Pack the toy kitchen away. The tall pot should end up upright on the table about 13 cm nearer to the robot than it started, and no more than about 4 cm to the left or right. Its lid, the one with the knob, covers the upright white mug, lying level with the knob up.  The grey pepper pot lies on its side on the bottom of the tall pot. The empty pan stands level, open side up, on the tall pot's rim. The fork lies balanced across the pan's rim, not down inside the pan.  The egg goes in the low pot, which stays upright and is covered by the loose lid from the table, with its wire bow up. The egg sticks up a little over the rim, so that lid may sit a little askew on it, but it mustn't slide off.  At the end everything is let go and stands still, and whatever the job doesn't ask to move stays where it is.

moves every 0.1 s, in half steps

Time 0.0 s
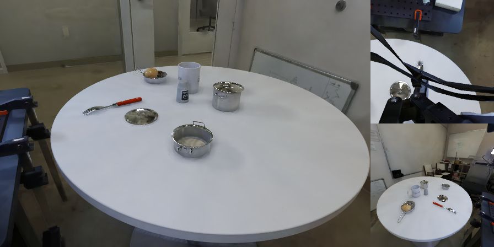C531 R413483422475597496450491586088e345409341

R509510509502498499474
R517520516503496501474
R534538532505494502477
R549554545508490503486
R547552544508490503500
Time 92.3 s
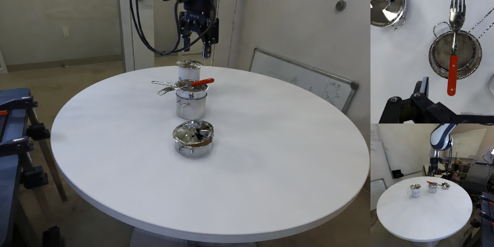C531 R508549416500600500444500583088e412427373

hold
hold
hold
hold
hold
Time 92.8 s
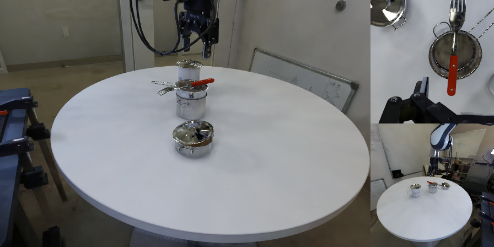C531 R508549416500600500444500583088e412427373

hold
hold
hold
hold
hold
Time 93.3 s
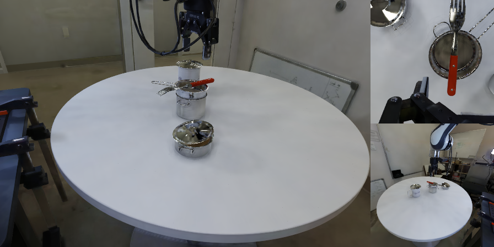C531 R508549416500600500444500583088e412427373

done
